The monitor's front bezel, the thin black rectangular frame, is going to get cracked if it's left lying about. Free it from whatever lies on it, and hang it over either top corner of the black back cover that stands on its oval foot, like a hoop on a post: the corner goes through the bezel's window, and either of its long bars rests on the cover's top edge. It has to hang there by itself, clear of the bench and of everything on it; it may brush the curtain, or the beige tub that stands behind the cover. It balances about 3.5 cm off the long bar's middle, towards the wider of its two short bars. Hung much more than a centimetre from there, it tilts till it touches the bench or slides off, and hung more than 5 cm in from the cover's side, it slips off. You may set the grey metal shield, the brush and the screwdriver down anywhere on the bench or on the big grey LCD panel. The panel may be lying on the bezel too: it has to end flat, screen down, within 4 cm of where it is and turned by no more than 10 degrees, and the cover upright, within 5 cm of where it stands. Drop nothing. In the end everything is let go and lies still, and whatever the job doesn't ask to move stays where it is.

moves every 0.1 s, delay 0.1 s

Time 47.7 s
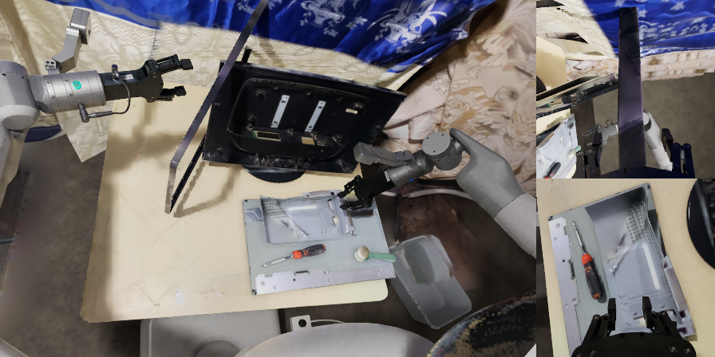C560 R609675327451585480501524597032e668587271 L498620356590506544508400499069e442613249

hold
hold
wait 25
done
